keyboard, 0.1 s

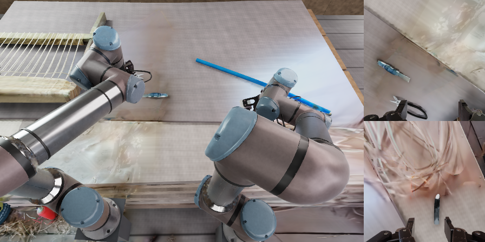R 334 850 559, -13 99 6, -46 -1 -89, 47. L -256 710 668, -13 94 32, -83 7 -56, 77. Camera 1063, 2 84 55, 100 -2 0

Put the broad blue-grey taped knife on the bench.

L> d9 f21 w15 k1 q4 l1 x6
